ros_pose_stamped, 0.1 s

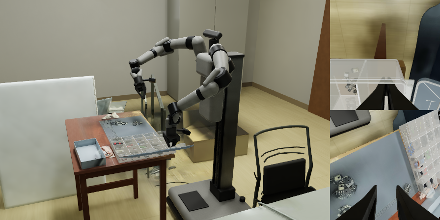R 382 -177 200, -10 56 -82, 36 79 49, 24. L 346 239 22, 0 0 -100, -2 100 0, 3. Camera 911 1702 823, -32 -88 -34, -94 34 0
right_pose: {position: {x: 0.3818, y: -0.1767, z: 0.2003}, orientation: {x: -0.162, y: -0.941, z: -0.280, w: 0.099}}
right_gripper: {position: 0.0243}
left_pose: {position: {x: 0.3463, y: 0.2386, z: 0.0224}, orientation: {x: 0.012, y: -1.000, z: 0.000, w: 0.001}}
left_gripper: {position: 0.0034}

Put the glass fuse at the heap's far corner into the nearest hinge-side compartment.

right_pose: {position: {x: 0.3818, y: -0.1766, z: 0.2003}, orientation: {x: -0.163, y: -0.941, z: -0.279, w: 0.099}}
left_pose: {position: {x: 0.3480, y: 0.2390, z: 0.0233}, orientation: {x: 0.014, y: -1.000, z: 0.000, w: -0.005}}
left_gripper: {position: 0.0008}
